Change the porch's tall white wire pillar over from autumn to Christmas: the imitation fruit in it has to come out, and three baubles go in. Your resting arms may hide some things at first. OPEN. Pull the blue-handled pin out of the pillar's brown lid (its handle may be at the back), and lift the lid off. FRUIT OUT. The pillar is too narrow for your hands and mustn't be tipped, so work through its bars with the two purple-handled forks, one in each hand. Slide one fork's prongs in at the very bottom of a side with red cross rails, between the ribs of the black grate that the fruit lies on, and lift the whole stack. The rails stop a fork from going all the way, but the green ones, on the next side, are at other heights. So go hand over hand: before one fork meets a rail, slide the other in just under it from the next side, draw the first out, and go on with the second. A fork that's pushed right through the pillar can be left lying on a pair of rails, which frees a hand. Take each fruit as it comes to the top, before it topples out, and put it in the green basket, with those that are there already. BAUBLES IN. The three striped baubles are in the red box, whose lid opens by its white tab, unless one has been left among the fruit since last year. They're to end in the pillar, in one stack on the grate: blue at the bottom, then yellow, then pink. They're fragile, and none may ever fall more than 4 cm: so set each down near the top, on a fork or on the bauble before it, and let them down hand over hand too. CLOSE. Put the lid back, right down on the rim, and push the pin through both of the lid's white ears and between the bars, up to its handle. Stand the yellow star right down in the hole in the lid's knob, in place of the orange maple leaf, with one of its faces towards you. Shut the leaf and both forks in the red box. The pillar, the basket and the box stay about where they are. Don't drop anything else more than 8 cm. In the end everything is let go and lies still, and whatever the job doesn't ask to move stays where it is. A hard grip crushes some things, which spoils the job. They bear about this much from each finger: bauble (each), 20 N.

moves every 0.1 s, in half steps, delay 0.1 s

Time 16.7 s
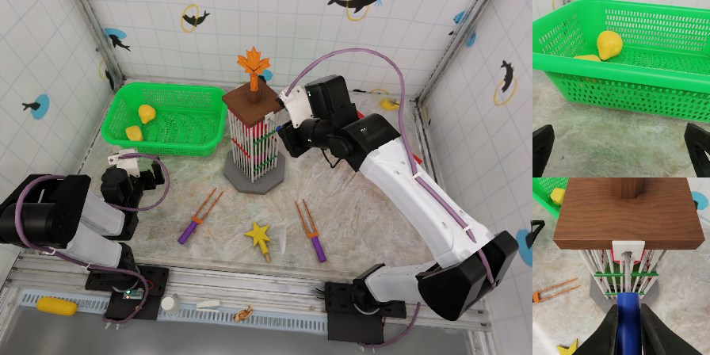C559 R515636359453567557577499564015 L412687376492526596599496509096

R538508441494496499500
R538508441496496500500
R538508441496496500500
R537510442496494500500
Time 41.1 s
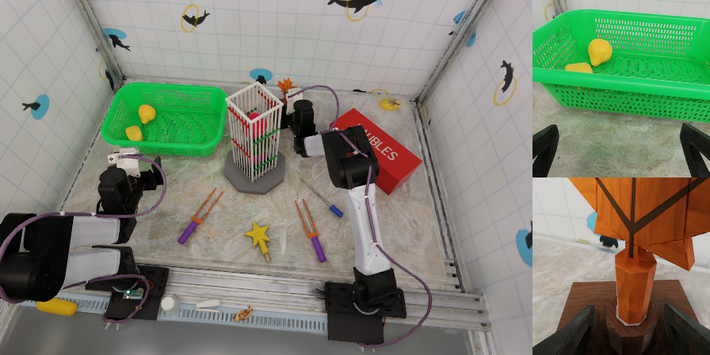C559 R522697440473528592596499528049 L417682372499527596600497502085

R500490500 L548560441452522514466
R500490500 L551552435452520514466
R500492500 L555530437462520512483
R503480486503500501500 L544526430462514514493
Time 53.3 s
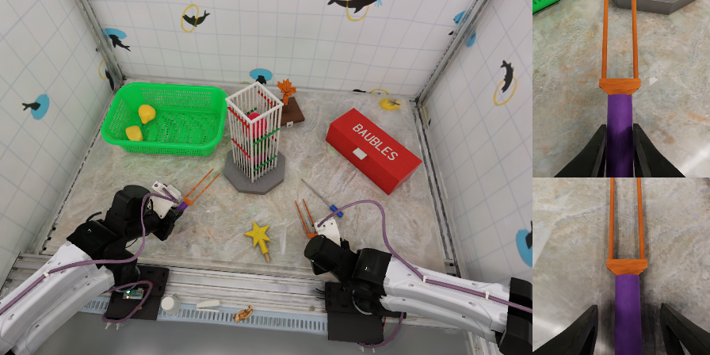C559 R541704314483581556596500529044 L443693338543568560578505438017

L535476525536530487490
L530476521532522487490
L527476523530516488490
L527474523530514488490
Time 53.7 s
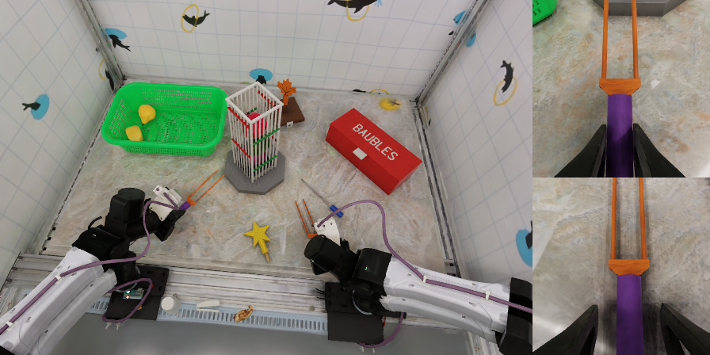C559 R541704314483581556596500529044 L445696340550561561572510431017

L523476521526512489490
L522478517518510491490
L523476518515510493490
L524484516508512495490
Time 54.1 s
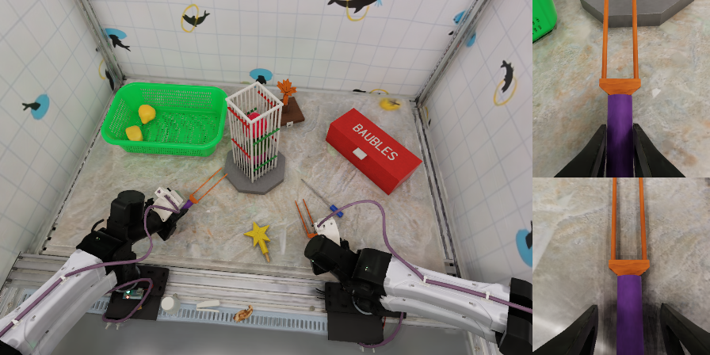C559 R541704314483581556596500529044 L447696342553556564570514430017

L522488512507512496490
L521482511499510498490
L520476513491508501490
L520470513493506500490
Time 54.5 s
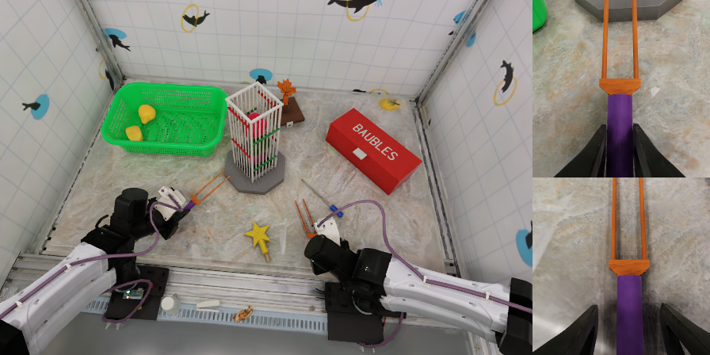C559 R541704314483581556596500529044 L447699342553560559568512427017

L521460518501506494490
L517462513507504493490
L515468509506504494490
L515468509506504494490
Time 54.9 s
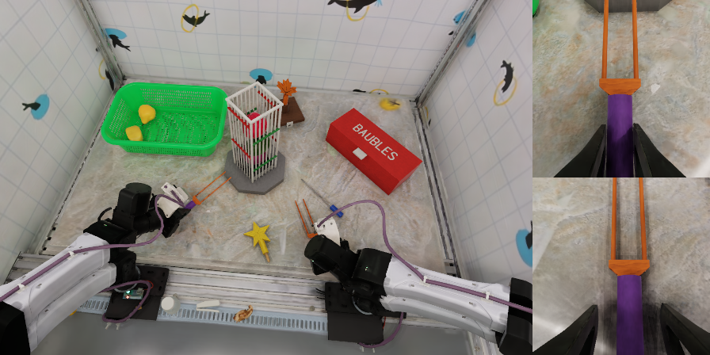C559 R541704314483581556596500529044 L448699343552564556567510427018

L515468509506504494490
L514472508506504494490
L511484503502504496490
L506492499
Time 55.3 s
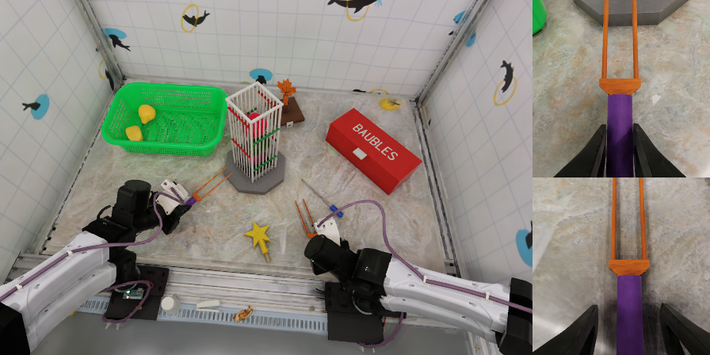C559 R541704314483581556596500529044 L449696344553562558567511427018

L504496500
hold
hold
hold
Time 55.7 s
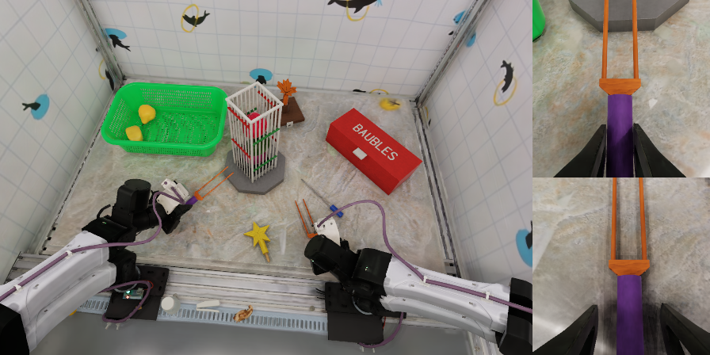C559 R541704314483581556596500529044 L450695344555561557566510426018

hold
R500500500500500500460 L506512506486502504490
R500500500500500500460 L514520510473504510490
R500500500500500500478 L520522516470504512490
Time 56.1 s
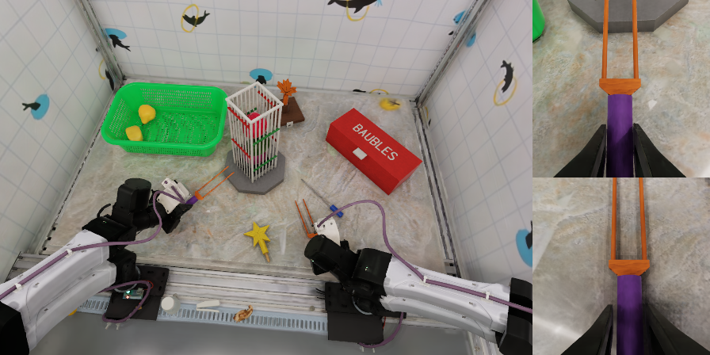C559 R541704314483581556596500529020 L450695345555563555566509425018

R500500500500500500484 L521518518474504511490
R500500500500500500484 L518510517485504507490
R500500500500500500484 L513502518492502505490
L511504514493502504490
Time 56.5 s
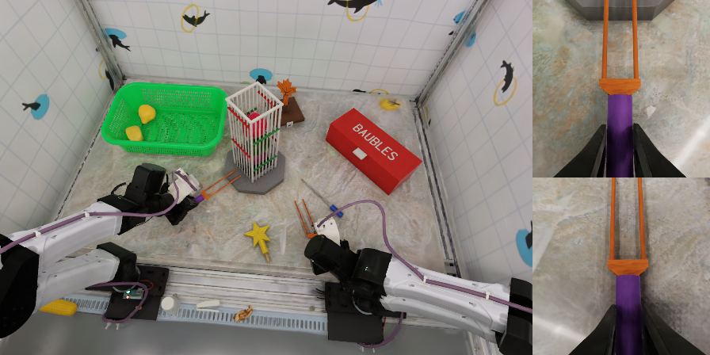C559 R541704314483581556596500529017 L453698347552573544563502422018

L513502513495502503490
R502480496498496497490 L509504511495502503490
R503458493496492493490 L508504509
R491434508503484498490 L505506508
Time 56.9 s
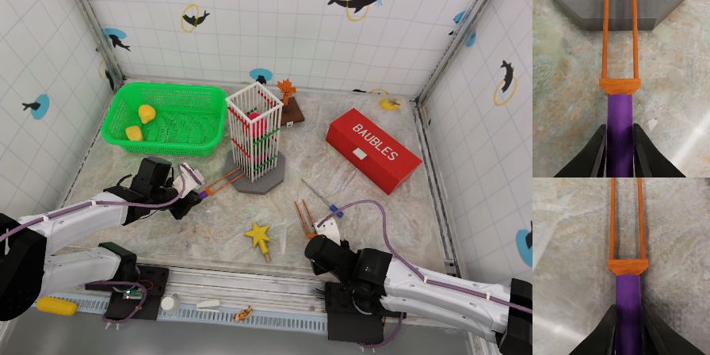C559 R541703314483581556595500530017 L456697350552575542562501421018

R480422524509480504490 L506508506495500503490
R483442525509480504490 L503508505
R475454528513468501490 L504506507
R462456533518456505490 L504506507
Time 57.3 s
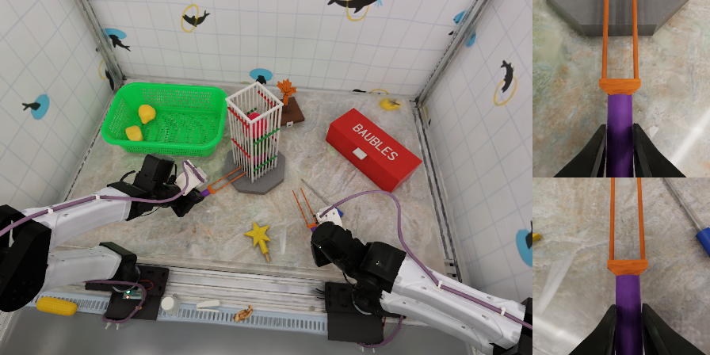C559 R540694317479578559594501533017 L457697352552575540561500421018

R450448541522446509490 L503506505
R437444542526438515490 L499506503
R441450537525444513490 L497508502
R449454535523454514490 L496510500
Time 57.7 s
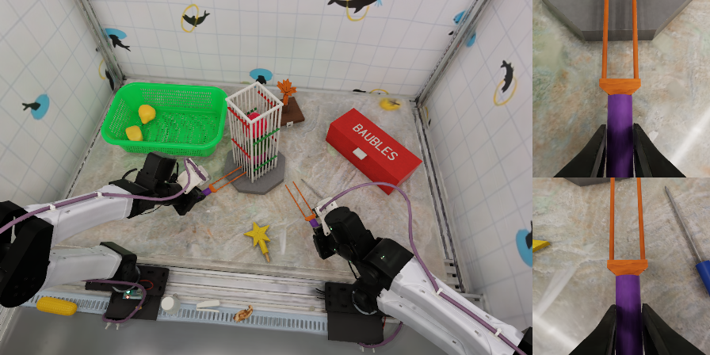C559 R539690323469575558587498549017 L458696352552576540561500421018

R457462534516464511490 L496510500
R466466533514474510490 L496510500
R469468529513478509490 L496508500
R467460530511484510490 L496506500
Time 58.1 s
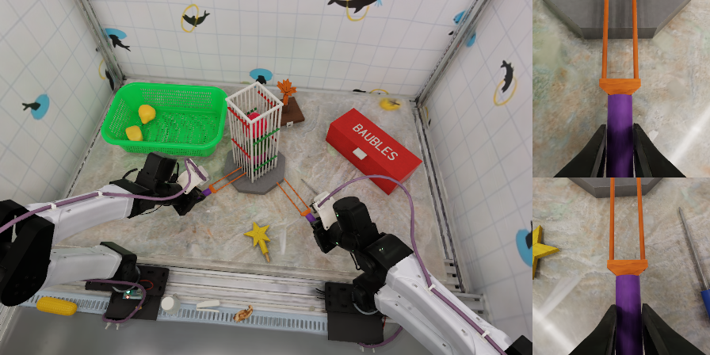C559 R538690326462574555581498559017 L458697352552576539561499421018

R468456532510488508490 L497504502
R468454536507494507490 L497504502
R471456537507496507490 L497502502
R475458535504498507490
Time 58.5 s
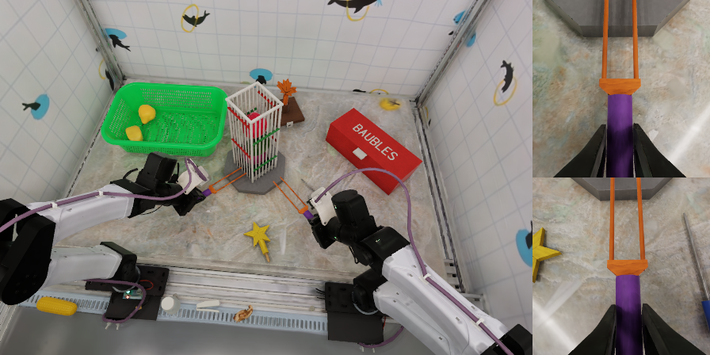C559 R536689328461576553579498561017 L458697352551576539561499421018

R478462528507498507490
R480466524508498509490
R483472518510496508490
R483474518508496509490
